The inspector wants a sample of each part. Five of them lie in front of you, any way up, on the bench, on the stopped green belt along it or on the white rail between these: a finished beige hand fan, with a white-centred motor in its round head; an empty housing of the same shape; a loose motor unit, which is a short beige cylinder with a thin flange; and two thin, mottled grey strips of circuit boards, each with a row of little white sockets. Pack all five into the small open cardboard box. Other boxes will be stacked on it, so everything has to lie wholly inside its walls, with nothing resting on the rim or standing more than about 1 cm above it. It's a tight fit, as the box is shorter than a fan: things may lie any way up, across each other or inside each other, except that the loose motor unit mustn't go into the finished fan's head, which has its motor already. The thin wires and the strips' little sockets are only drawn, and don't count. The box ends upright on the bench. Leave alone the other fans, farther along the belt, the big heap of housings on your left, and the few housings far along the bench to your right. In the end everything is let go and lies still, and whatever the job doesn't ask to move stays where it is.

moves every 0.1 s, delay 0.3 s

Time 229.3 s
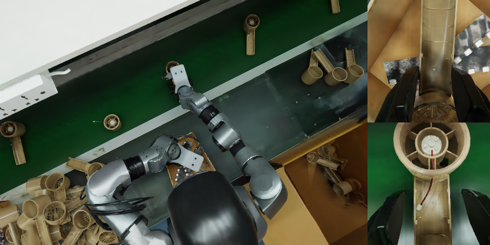C576 R493703343477568570595501530056e531654279 L501697264532594490458504409032e451636244

R498497501
R498497501
R498497501
R498498501 L499490499
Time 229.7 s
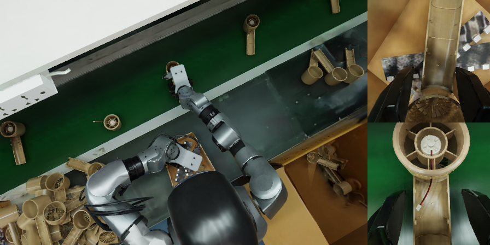C576 R493703343477568570595501530056e531654279 L500697265531595490460504409042e451636244

R498498500 L500480499
L498460500499497499500
R498498500 L496446501499494497500
L481458508497480496507
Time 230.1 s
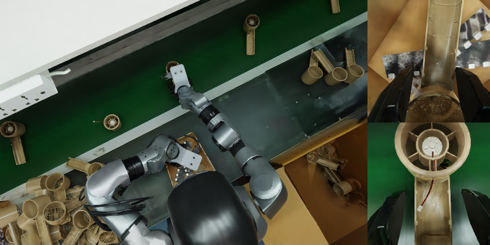C576 R493702344477568570595501530056e531654279 L499696265530595491460504409042e451634243

L470476513496469494507
L460490517496462494512e483506475
L457494521497460494509e486509477
L455495524499460494517
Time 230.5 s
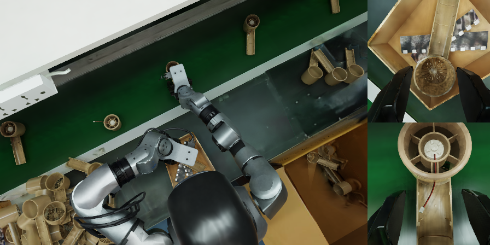C576 R493702344476567570595501531056e531654279 L493682268532595495474504403046e448627239

L451496526501459494513
L448499527502458495519
L446500529503458495513
L446500529503458495507
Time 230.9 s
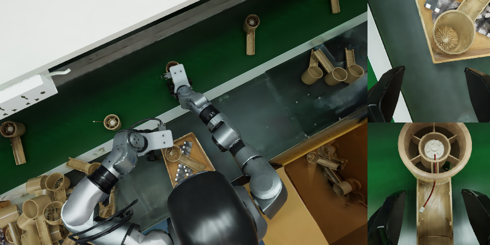C576 R493702344477567570595501531056e531654279 L477681274536593508523500403064e443629231

L444499529504457495500
L446499527505457495500
L450499526505458495500e504514510
L457498523505463496500e505513512
